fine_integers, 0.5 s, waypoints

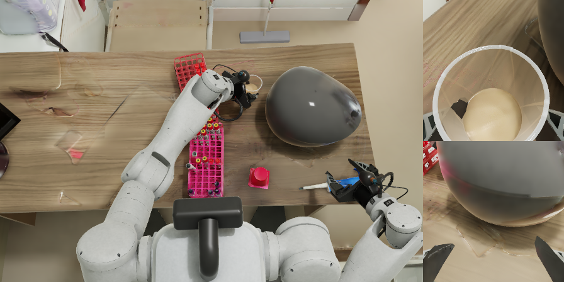R 261 -395 142, 76 33 -56, 39 -92 -1, 82. L 580 -164 46, 35 -61 -71, -87 -50 0, 57. Camera -46 -6 1268, 34 -1 -94, -3 -100 0
26079,-39458,14202,-25569,-5188,-13640,8220,58002,-16420,4550,22471,-12994,9329,5684

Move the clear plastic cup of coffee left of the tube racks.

26079,-39458,14202,-25569,-5188,-13640,8220,58496,-16070,11151,22462,-12987,9331,5557
